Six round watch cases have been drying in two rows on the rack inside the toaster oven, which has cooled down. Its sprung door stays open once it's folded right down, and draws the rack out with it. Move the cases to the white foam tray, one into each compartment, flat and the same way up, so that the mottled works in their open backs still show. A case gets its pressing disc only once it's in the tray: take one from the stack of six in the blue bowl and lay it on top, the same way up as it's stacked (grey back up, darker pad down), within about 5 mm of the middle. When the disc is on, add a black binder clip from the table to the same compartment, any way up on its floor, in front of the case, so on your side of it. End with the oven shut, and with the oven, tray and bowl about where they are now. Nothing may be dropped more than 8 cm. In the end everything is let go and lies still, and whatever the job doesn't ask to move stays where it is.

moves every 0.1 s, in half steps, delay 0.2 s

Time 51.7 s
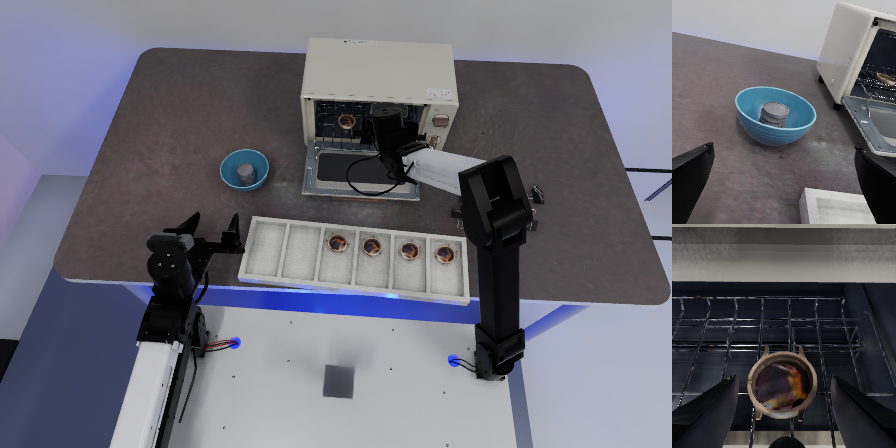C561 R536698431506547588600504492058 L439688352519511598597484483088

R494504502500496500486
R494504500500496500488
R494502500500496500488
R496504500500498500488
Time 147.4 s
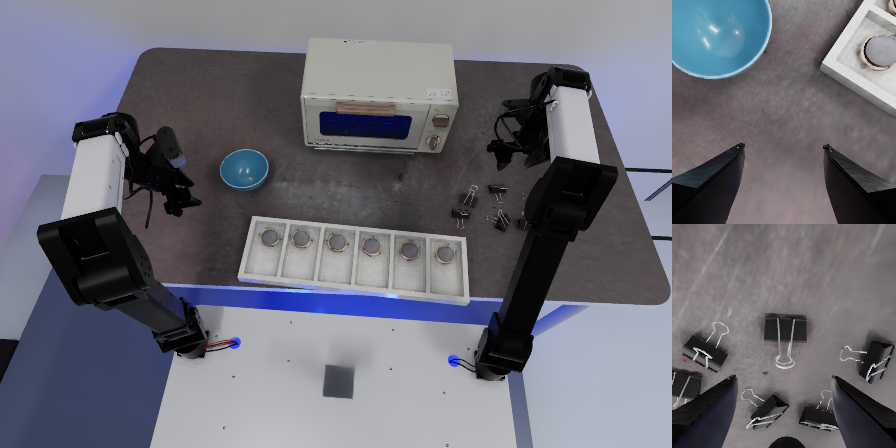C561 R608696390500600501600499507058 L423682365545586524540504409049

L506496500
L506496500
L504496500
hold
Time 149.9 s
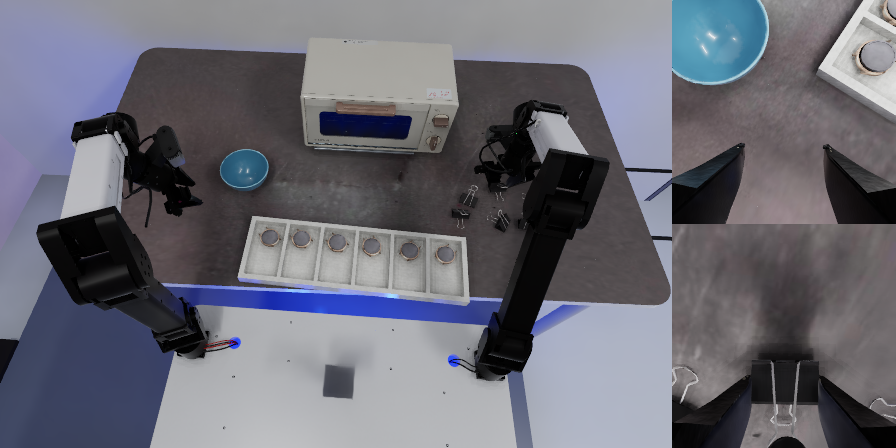C561 R608714392501600501600499505040 L424682365547585523540503408049

R500454494
R500482492
R500496494
R500498496
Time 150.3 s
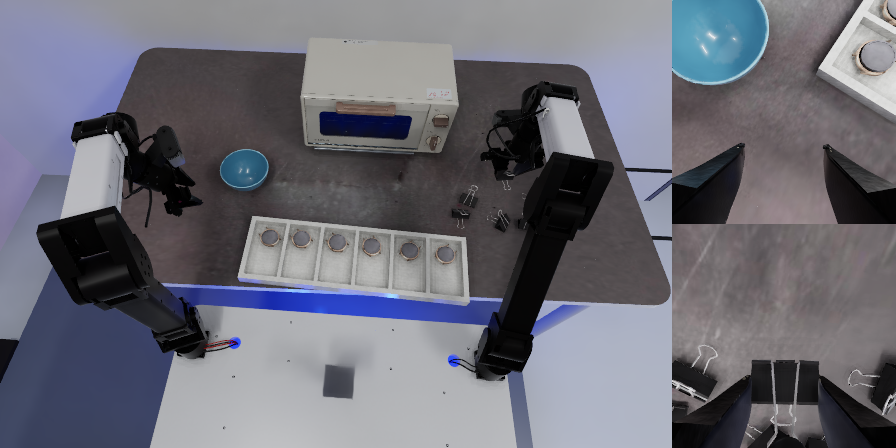C561 R608705392501600502600499505040 L424682365547585523540503408049

hold
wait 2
R473496487500490500490
R447494477500482500490
R431492477502476500490
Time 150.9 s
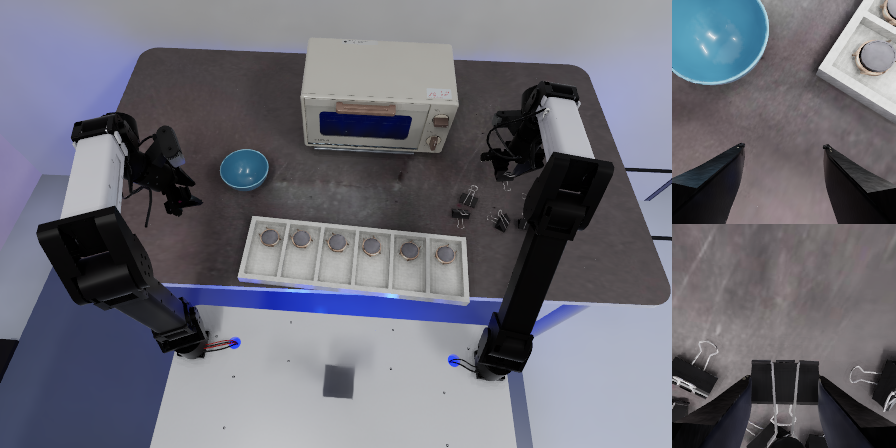C561 R607705390500600500600500506040 L424682365547585523540503408049

R431492477504474498490
R435494477504476498490
R433492477504476498490
R433492477502476500490
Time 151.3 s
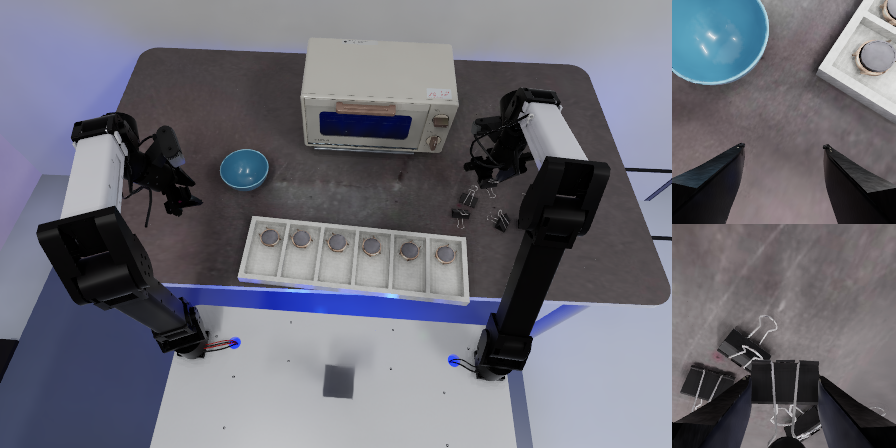C561 R593704385500600500598500521040 L424682365547585523540503408049

R433492475502476500490
R433494475502476500490
R433494475502476498490
R433494475502476498490
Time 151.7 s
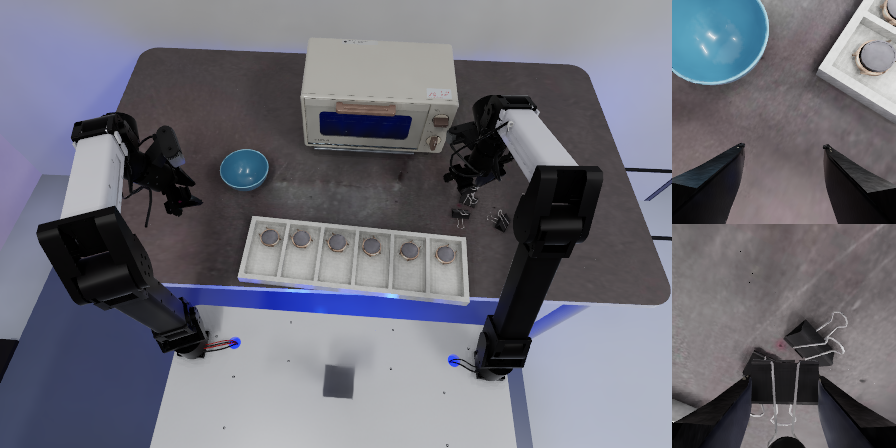C561 R580702379500600500593500536040 L424682365547585523540503408049

R433492473502476498490
R433492473502476500490
R433494473502476500490
R433494473502476500490
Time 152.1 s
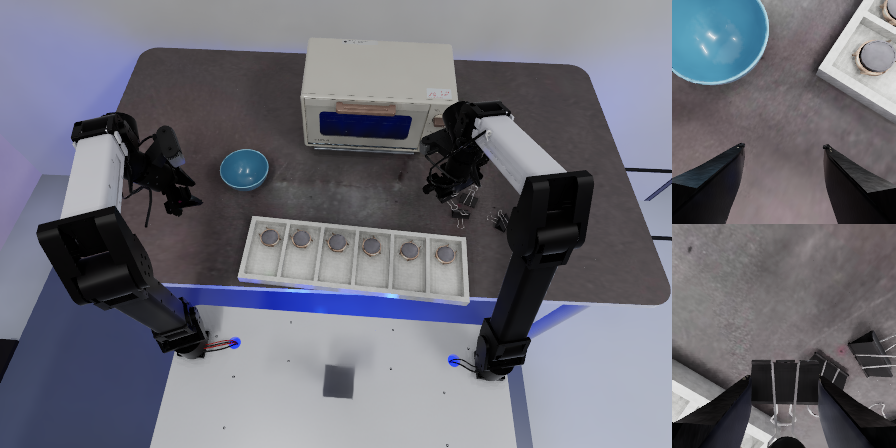C561 R566701374500600501587500550040 L424682365547585523540503408049

R433494473502476500490
R433496473502476500490
R433498473502476500490
R433498473502478500490
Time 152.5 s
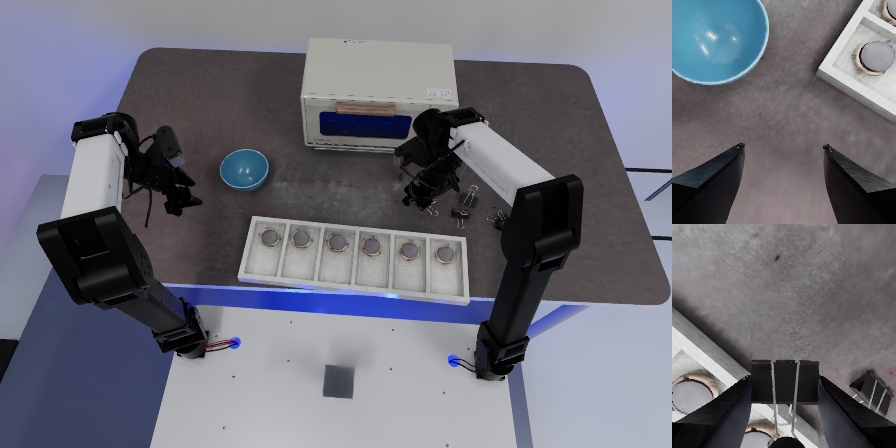C561 R553700369499600501577500563040 L424682365547585523540503408049

R433498473502478500490
R433500473502478500490
R431500473502478500490
R431504473502478498490
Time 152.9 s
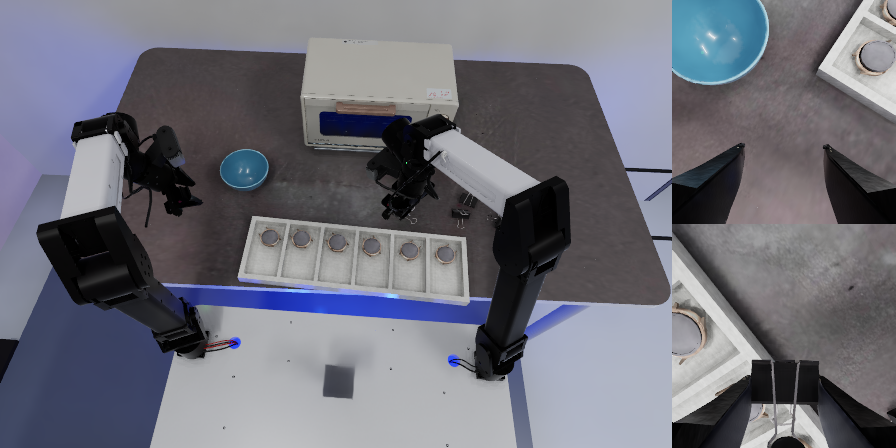C561 R540700364499600501567500575040 L424682365547585523540503408049

R431504473502478498490
R433506473502478500490
R433506473500478500490
R433508473500478500490
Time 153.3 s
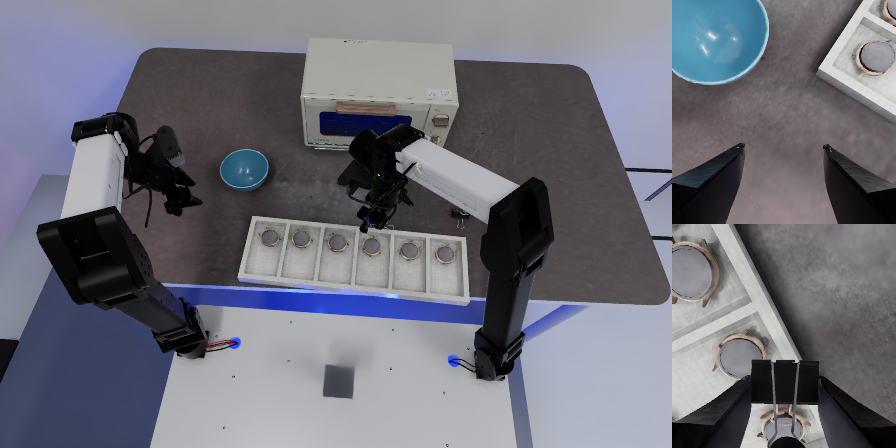C561 R526701358499600501555500584040 L424682365547585523540503408049

R432508471500476498490
R432508471500476498490
R432508471502476500490
R432508471502476500490
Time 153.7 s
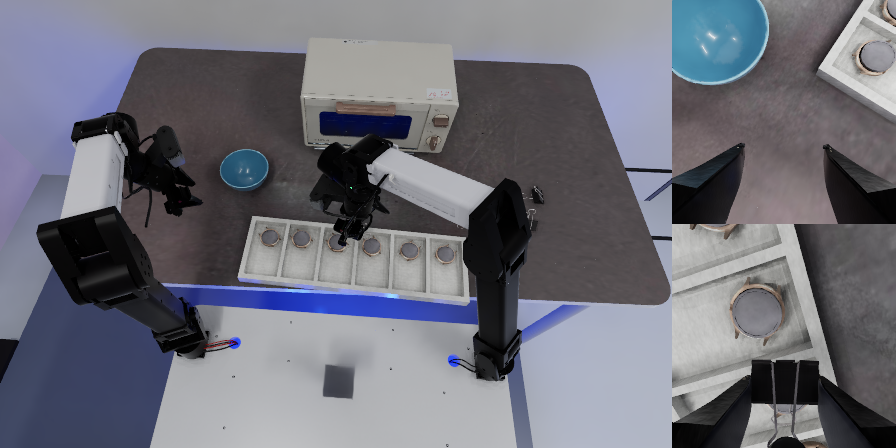C561 R512702353499600501542500591040 L424682365547585523540503408049

R432506471502476498490
R432508471500476498490
R436508471500476498490
R461506482500484498490
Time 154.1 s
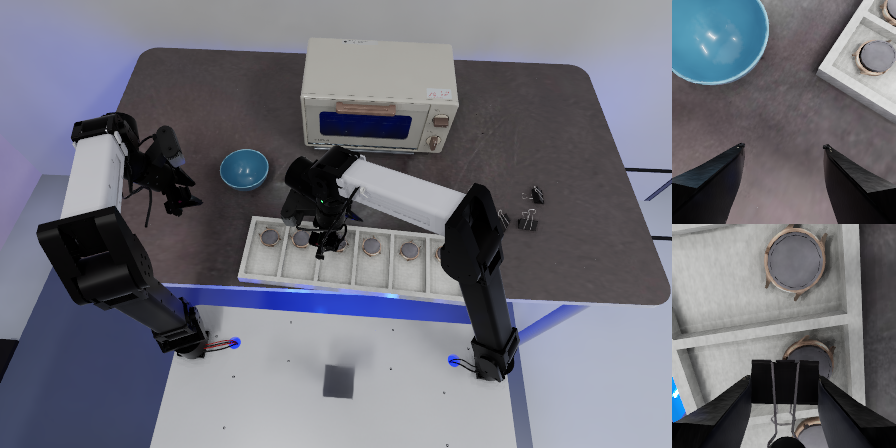C561 R498703348498600501528500596040 L424682365547585523540503408049

R467506484500486498490
R465506486500486498490
R461506482500486498490
R475506485500490498490
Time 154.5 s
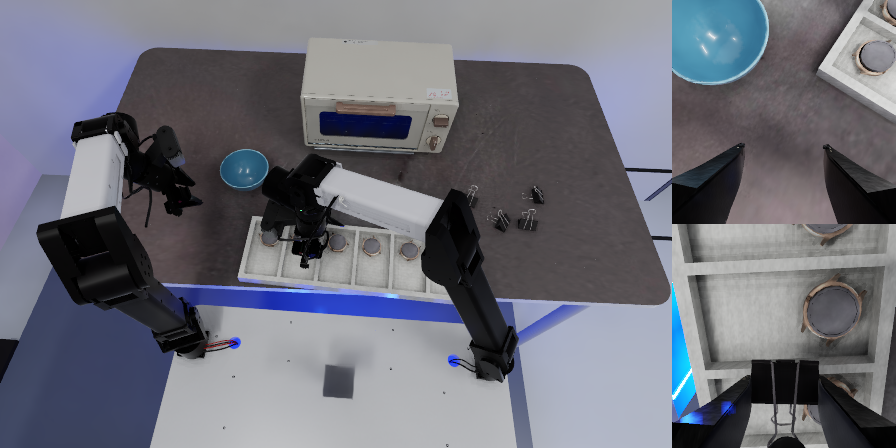C561 R490704345498600501518499598040 L424682365547585523540503408049

R482506491500492498490
R482504493500492498490
R482504491500490498490
R486504491500492498490
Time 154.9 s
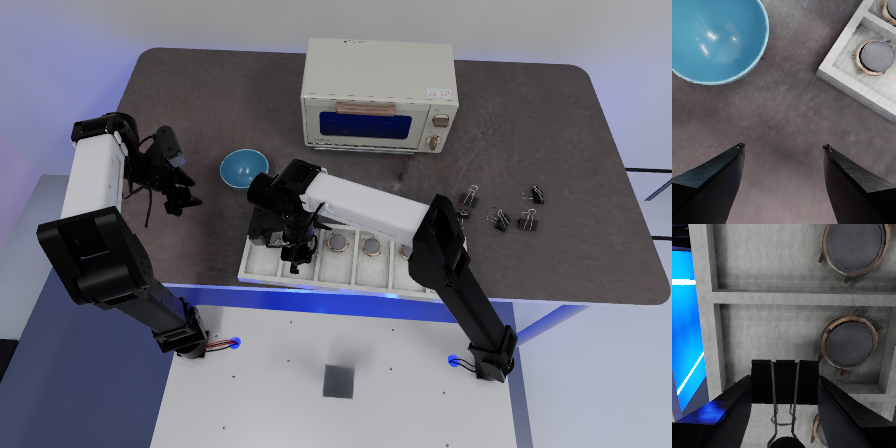C561 R485704343498600501513500599040 L424682365547585523540503408049

R486506493502494500490
R486506493502494500490
R484506493500492500490
R488506497500494498490
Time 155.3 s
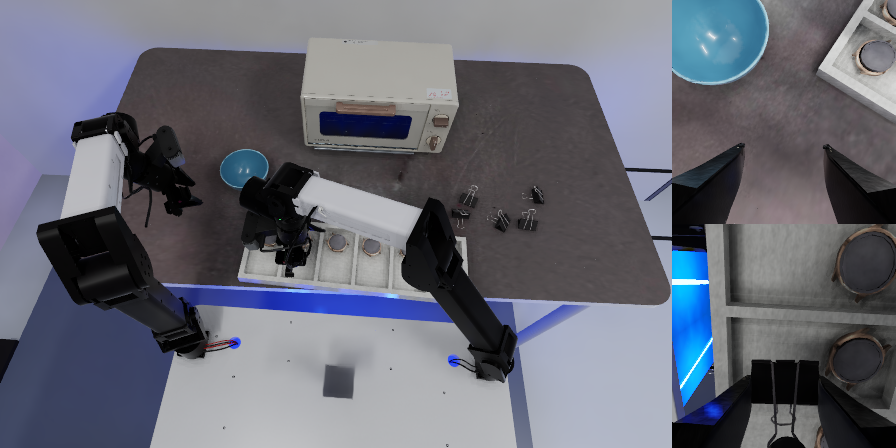C561 R483705341499600501509499600040 L424682365547585523540503408049

R494504496
R498504498
hold
R500504498
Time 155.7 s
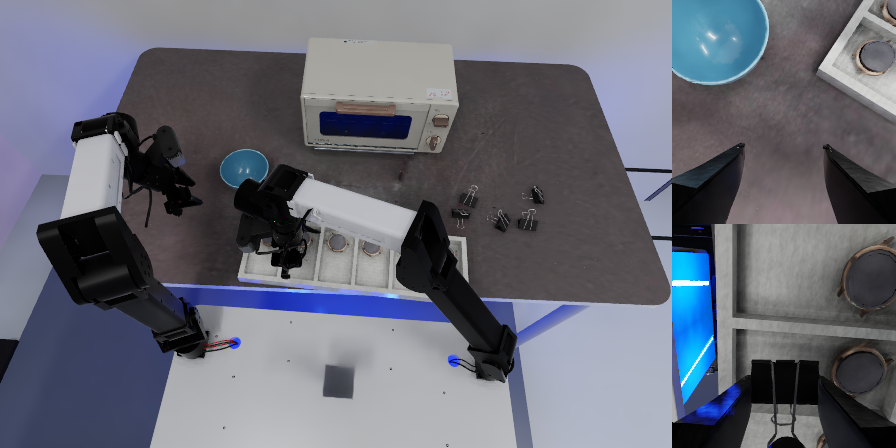C561 R481705341499600501508499600040 L424682365547585523540503408049

R500504500
hold
hold
hold
hold
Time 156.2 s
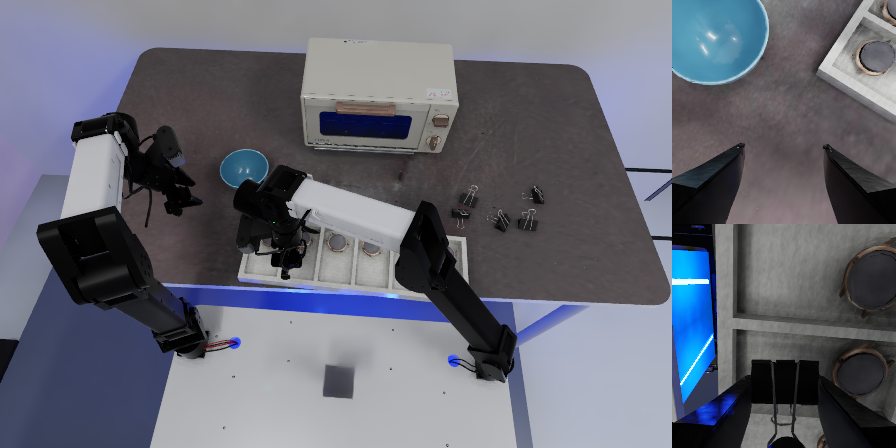C561 R481705341499600501507499600040 L424682365547585523540503408049

R504528498
R508556494
R502558498
R494542504502500506490
R492518504502500506490
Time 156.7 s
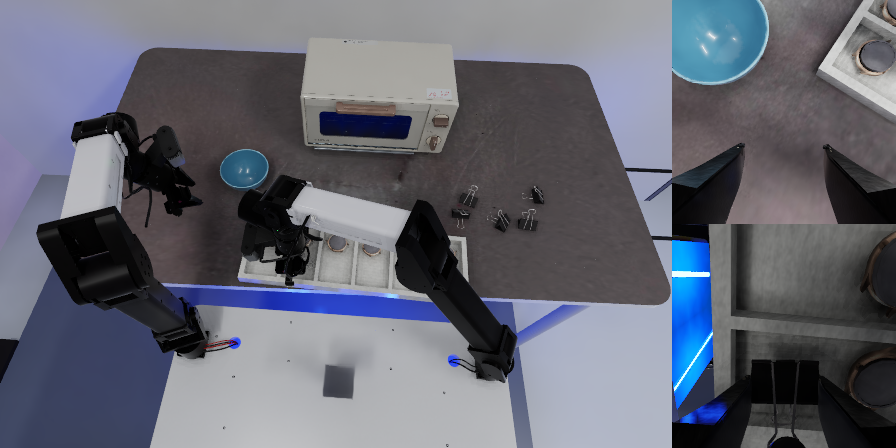C561 R483714339502600499507500600040 L424682365547585523540503408049

R494508504
R494506504502500504514
R494506504502500504511
R494478504500500502514
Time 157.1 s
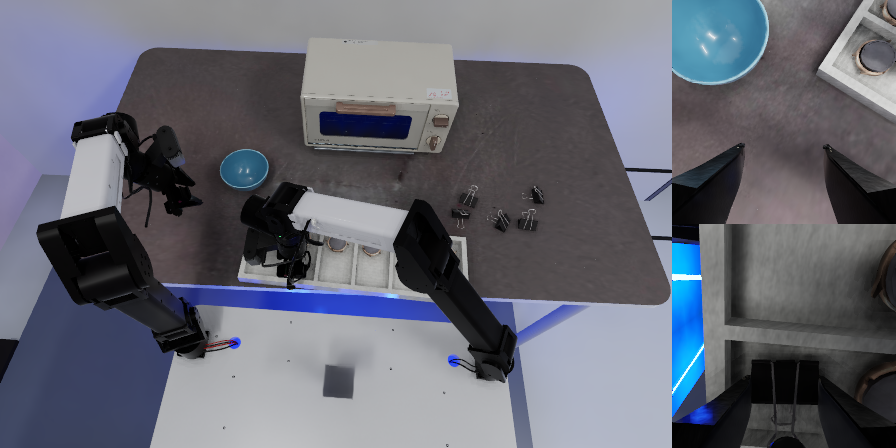C561 R483716340500600500506500600043 L424682365547585523540503408049

R498448502500500502508
R502430500500500500505
R506424498
R506452496
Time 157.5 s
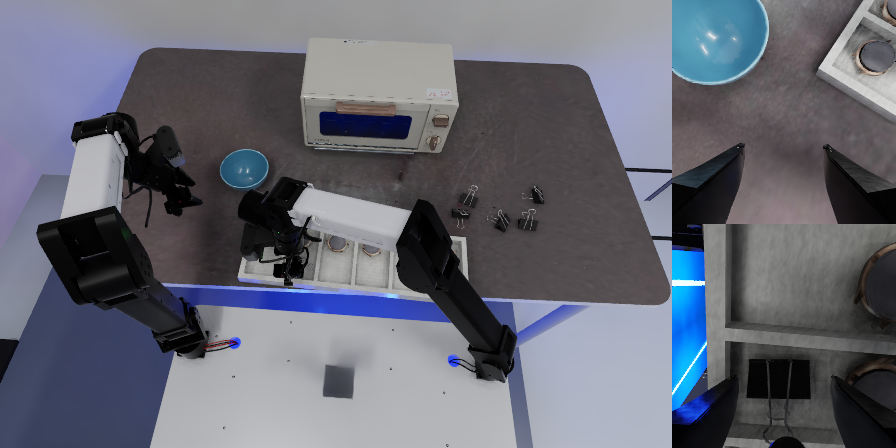C561 R481709341498600501506499600058 L424682365547585523540503408049

R508484496
R506500496
hold
hold
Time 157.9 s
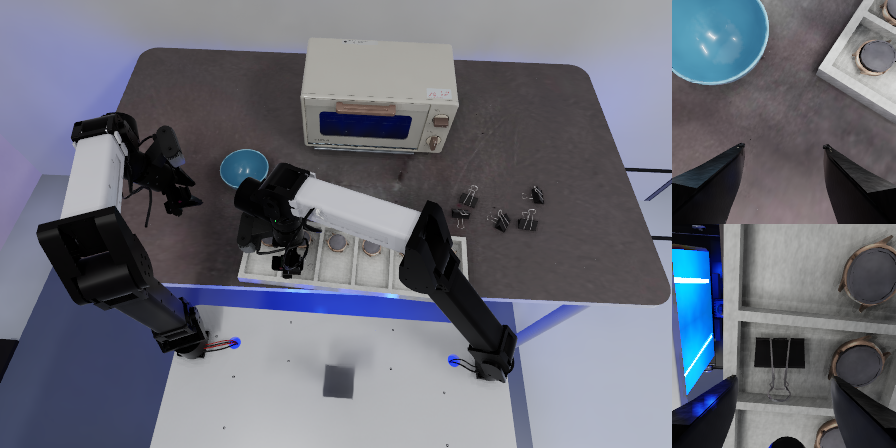C561 R482703340499600501506499600058 L424682365547585523540503408049

hold
R528502509
R555502517
R566496529
R564494533
R564498529
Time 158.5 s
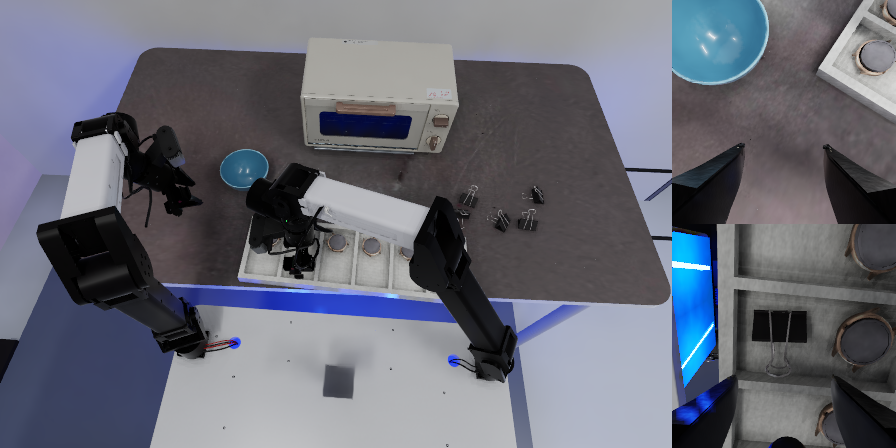C561 R491703342501600500507500600058 L424682365547585523540503408049

R563498527
R563496527
R563496527
R565496527
